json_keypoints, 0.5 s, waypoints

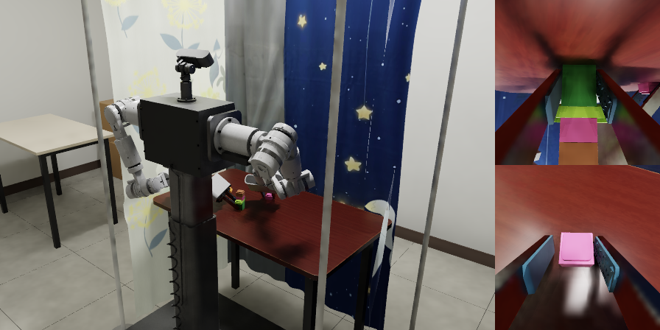R 541 38 18, 65 27 -71, 38 -92 0, 43. L 361 81 16, 29 -78 -56, 94 34 1, 31. Camera -1032 -1150 895, 72 61 -34, 64 -76 0
{"right": {"points": [462.8, 6.1, 102.9, 528.8, 67.5, 17.7, 552.9, 9.5, 17.8]}, "left": {"points": [326.0, 174.2, 83.2, 384.7, 89.5, 16.7, 336.5, 72.1, 16.0]}}

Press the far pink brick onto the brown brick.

{"right": {"points": [463.5, 5.8, 108.6, 537.8, 47.5, 23.5, 545.5, 29.0, 23.6]}, "left": {"points": [325.9, 174.3, 83.2, 370.0, 84.3, 16.4, 351.2, 77.5, 16.2]}}
